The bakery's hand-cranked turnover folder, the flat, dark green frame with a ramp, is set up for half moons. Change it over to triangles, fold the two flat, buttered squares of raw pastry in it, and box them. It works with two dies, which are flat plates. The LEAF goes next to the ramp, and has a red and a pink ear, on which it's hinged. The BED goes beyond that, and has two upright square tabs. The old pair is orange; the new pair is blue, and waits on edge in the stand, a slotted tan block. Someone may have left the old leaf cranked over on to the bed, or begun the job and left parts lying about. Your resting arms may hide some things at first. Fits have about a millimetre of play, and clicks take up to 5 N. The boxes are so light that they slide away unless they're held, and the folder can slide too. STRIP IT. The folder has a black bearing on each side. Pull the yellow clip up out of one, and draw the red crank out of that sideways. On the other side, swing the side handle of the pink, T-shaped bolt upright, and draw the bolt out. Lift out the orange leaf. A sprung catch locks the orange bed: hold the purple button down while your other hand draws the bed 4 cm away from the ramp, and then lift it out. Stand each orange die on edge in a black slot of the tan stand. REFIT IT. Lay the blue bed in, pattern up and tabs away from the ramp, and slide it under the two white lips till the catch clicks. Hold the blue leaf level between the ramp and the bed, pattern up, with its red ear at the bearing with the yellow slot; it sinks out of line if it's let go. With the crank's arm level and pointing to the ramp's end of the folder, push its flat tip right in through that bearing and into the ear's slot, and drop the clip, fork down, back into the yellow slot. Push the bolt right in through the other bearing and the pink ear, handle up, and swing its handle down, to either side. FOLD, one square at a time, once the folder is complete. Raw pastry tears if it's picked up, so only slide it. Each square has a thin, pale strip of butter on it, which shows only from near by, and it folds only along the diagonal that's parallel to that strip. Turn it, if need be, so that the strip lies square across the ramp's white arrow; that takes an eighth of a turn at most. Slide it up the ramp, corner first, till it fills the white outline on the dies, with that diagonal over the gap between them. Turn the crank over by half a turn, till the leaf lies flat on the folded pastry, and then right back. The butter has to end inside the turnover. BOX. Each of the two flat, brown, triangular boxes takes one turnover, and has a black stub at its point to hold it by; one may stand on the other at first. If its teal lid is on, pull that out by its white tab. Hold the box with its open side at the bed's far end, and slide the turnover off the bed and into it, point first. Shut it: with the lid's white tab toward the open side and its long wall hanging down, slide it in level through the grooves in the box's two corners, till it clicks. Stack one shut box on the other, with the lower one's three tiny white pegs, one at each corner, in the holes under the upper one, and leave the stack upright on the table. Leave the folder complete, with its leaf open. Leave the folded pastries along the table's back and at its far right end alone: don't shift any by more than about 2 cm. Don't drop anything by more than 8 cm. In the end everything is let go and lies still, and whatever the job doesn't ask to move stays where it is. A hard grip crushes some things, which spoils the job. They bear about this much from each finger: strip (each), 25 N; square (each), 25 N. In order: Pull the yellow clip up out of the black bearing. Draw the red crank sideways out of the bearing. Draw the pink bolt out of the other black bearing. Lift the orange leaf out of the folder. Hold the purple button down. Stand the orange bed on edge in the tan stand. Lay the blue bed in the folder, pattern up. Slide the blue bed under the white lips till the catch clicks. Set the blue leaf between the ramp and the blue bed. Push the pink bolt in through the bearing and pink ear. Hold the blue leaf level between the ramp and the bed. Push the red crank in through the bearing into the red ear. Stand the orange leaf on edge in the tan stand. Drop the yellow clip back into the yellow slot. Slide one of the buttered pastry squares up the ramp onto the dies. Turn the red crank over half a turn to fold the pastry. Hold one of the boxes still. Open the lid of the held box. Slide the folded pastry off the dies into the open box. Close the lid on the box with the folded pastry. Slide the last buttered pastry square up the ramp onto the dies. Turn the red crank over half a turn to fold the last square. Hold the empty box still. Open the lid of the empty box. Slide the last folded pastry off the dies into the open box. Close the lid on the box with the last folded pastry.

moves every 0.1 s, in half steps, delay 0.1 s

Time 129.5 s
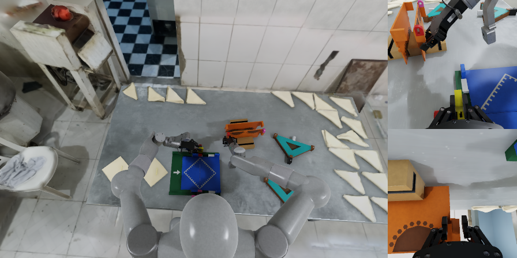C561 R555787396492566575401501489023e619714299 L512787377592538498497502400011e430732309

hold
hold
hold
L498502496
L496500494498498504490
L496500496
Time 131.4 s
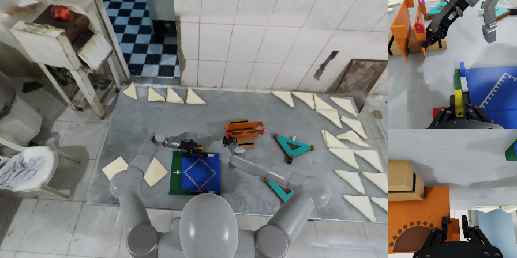C561 R555787396492566575401501489023e619714299 L512788376592539498498501400011e429731308

L500500500
L500500500500500500490
hold
hold
hold
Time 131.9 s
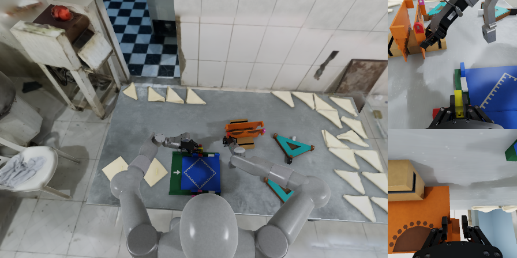C561 R555787396492566575401501489023e619714299 L512788376592539498498501400011e429732309

L500496500
L502490498498500500490
L502492498
L500494500
hold
hold
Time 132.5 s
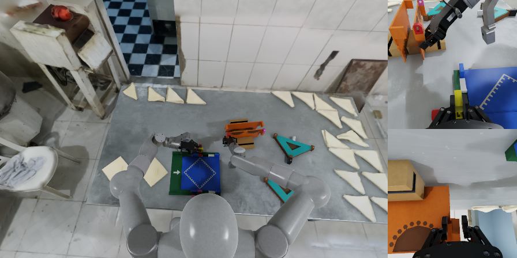C561 R555787396492566575401501489023e619714299 L512787376592539498498500400011e429731308

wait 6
L496500498
L496504498
L498508500
L502512500
L502516498
L502518498
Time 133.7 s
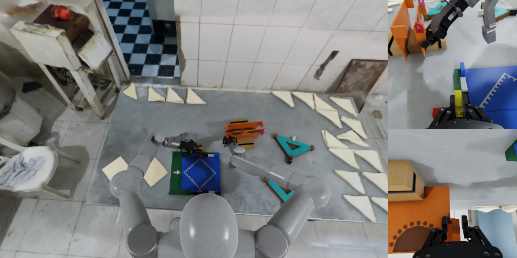C561 R555787396492566575401501489023e619714299 L511788376592539498498500400011e429732308

L500518498
L502516498
L500516498
L500516498
L500518498
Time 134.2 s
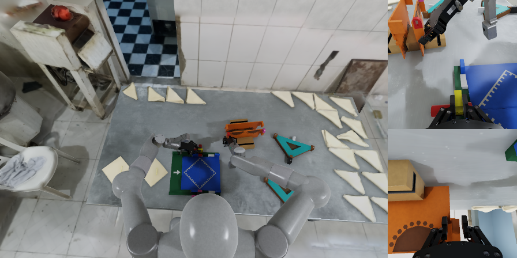C561 R555787396492566575401501489023e619714299 L511791376592539498498500400011e431733309

L502518500
L502516498
L502510498e502498502
L500508498
L500510498
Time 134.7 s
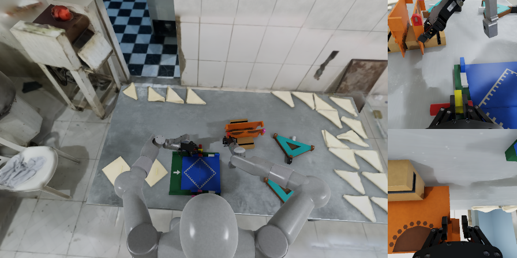C561 R555787396492566575401501489023e619714299 L512793376593538498498500400011e433734309

L500508498
L500508498
L500508498
L500508498
L500508498
L500500498
L500492498
L500484498
L500480500
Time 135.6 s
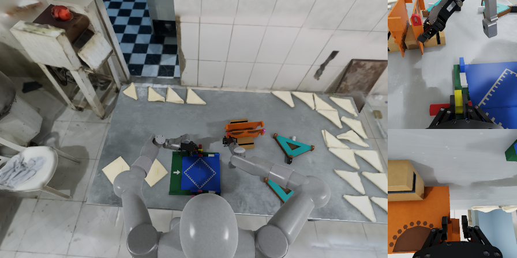C561 R555787396492566575401501489023e619714299 L512792376592538498498500400011e432733309

L500480500
L500480500
L500480500
L500482500
L500490502
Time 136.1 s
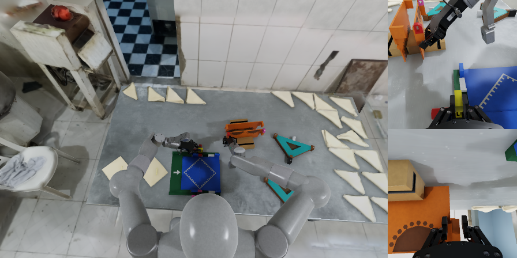C561 R555787396492566575401501489023e619714299 L512787376592538498497500400011e429730309

hold
hold
hold
L502502500502500502490
L502506500
L502508498
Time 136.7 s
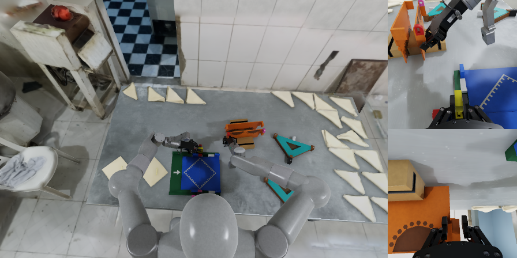C561 R555787396492566575401501489023e619714299 L512786376592539498498501400011e428730309

L502512500502500502490
L502514498
L502516498
L500518498
L500520498
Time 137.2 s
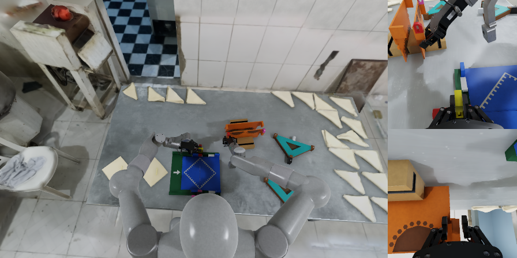C561 R555787396492566575401501489023e619714299 L512788376592539498497502400011e429730309

L500524498
L500500500500500500490
hold
hold
hold
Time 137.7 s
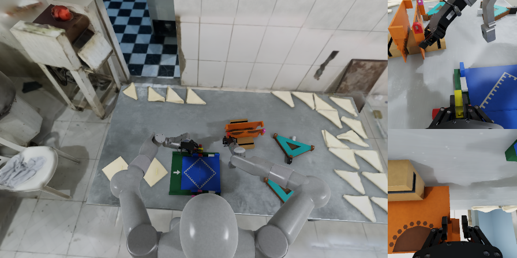C561 R555787396492566575401501489023e619714299 L512788376592539498497502400011e429731309

hold
L500496500
L502488498
L500490498
L500496500
hold
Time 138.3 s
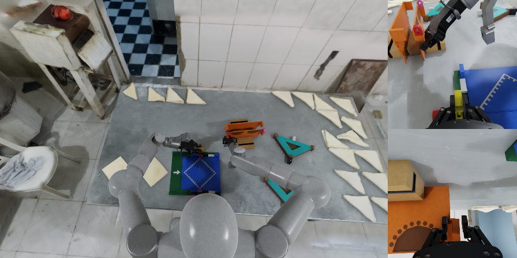C561 R555787396492566575401501489023e619714299 L512787376592539498497502400011e429730309

hold
L500502500498500500490
L498506502
L500508502
L500510500
L502514498
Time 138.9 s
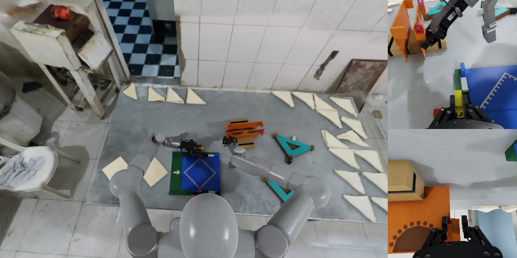C561 R555787396492566575401501489023e619714299 L512787376592539498497502400011e430730309

L500516498
L500516500
L500514500
L500514500
L500516500
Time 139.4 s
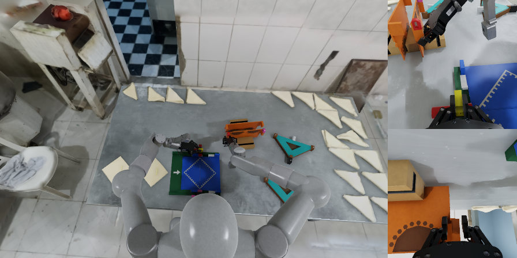C561 R555787396492566575401501489023e619714299 L512790376592539498497502400011e431732309

L500516500
L500516500
L500514500
L500514500
L500512500
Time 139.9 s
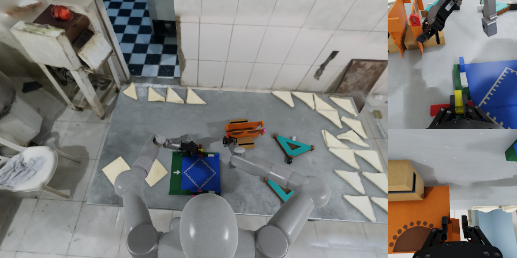C561 R555787396492566575401501489023e619714299 L512793376592539497496502400011e433734309

L500500500500500500490
hold
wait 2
L500494500
L500484500
L500476500
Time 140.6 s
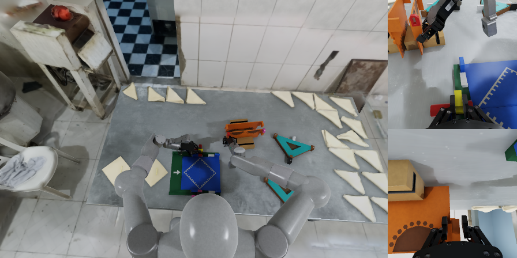C561 R555787396492566575401501489023e619714299 L512792376592539497496502400011e433733309

L500474500500498500490
L500476500
L500478500
L500486500
L500494500
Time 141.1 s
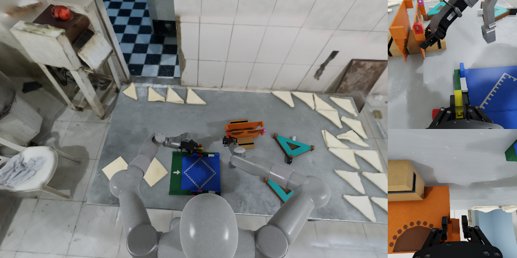C561 R555787396492566575401501489023e619714299 L512787376592539498497501400011e429730309

hold
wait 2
L502500500498500502490
L502502500
L502506500
L502512498
